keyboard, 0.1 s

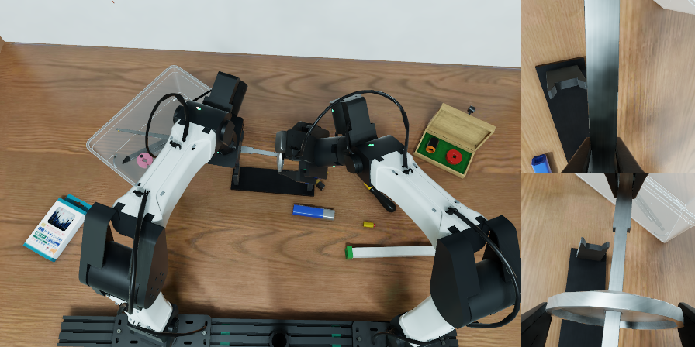R 65 759 380, -73 63 25, 6 -30 95, 76. L -53 769 404, 11 94 32, 17 -34 93, 14. Camera 933, 1 91 41, 100 -2 0

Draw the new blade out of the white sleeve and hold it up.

R> a9 w2 x41 L> x14
